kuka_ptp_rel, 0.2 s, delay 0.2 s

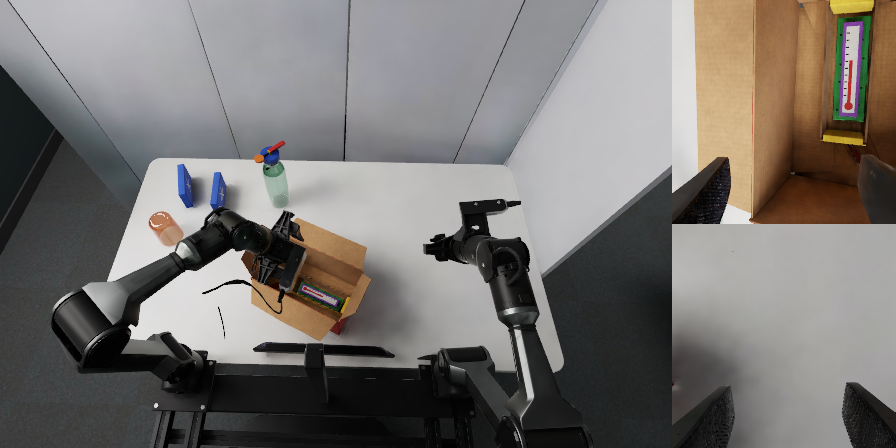R joints 4 52 -51 0 61 0, 228 -291 263, 55 3 -83, 7 -100 1, 59. L joints -40 79 -58 -12 48 78, 229 67 196, 24 -36 -90, -88 30 -36, 69. Camera -158 -40 978, 51 1 -86, 2 -100 0

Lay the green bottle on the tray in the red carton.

R: GRIP(60.0)
L: PTP_REL {A1 1.13, A2 -2.73, A3 4.29, A4 4.05, A5 -7.98, A6 -6.10}
L: GRIP(69.7)
